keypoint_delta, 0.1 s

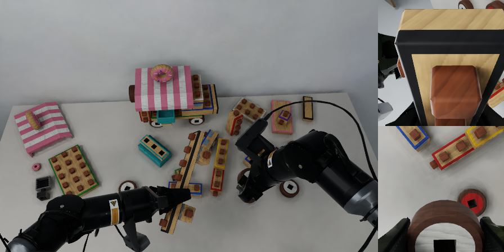R 136 607 244, -23 96 18, 67 2 74, 51. L -17 582 199, 88 36 31, -46 84 30, 31. Camera 800, 0 84 54, 100 0 0

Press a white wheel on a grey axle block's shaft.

R492472491514496534450491481 L500503501512476490485528509
